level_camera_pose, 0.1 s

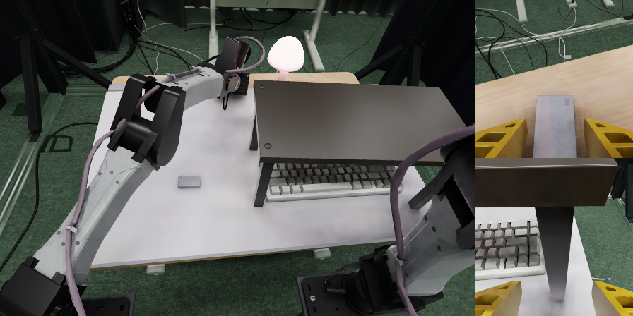R 438 435 267, -1 41 91, 100 0 1, 50. L 23 551 718, 13 60 79, 99 0 -16, 39. Camera 558, 5 79 61, 100 -6 0
R610609317499541591600500501050 L506638430513560579599500484039

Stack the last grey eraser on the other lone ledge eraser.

L504631424512562578599498486039
